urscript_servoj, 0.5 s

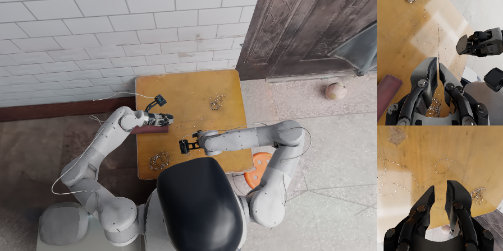R joints 3 -54 -30 -120 -36 0 58, 358 -59 136, 34 21 -92, 92 11 37, 15. L joints 39 -45 -23 -86 -9 -26 -47, 443 66 221, 5 -84 -54, -72 -41 56, 1. Camera 55 3 1327, 30 -2 -95, -9 -100 -1
servoj([0.0442, -0.9429, -0.5279, -2.0992, -0.6224, 0.0029, 1.0091]) # right
rq_move(224) # right
servoj([0.6757, -0.7881, -0.3980, -1.5034, -0.1622, -0.4600, -0.8200]) # left
rq_move(254) # left

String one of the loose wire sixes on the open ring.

servoj([0.0172, -0.8975, -0.6085, -2.0216, -0.6685, -0.2822, 0.9492]) # right
rq_move(222) # right
servoj([0.7783, -0.5983, -0.4134, -1.8028, 0.0884, -0.2946, -0.5598]) # left
rq_move(255) # left
